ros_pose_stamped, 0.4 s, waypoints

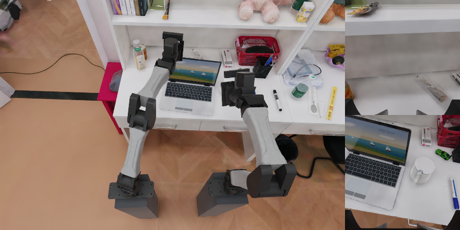R 334 -225 225, 74 1 -67, 7 -100 7, 47. L 653 5 221, 94 -19 -27, -20 -98 0, 46. Camera -170 47 959, 51 -2 -86, -3 -100 0
right_pose: {position: {x: 0.3341, y: -0.2253, z: 0.2250}, orientation: {x: 0.914, y: 0.046, z: 0.403, w: 0.016}}
right_gripper: {position: 0.0475}
left_pose: {position: {x: 0.6527, y: 0.0054, z: 0.2210}, orientation: {x: 0.792, y: -0.080, z: 0.602, w: 0.059}}
left_gripper: {position: 0.0458}

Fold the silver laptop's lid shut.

right_pose: {position: {x: 0.3165, y: -0.2275, z: 0.1921}, orientation: {x: 0.913, y: 0.156, z: 0.375, w: 0.029}}
right_gripper: {position: 0.0461}
left_pose: {position: {x: 0.6376, y: 0.0090, z: 0.1940}, orientation: {x: 0.805, y: -0.083, z: 0.585, w: 0.057}}
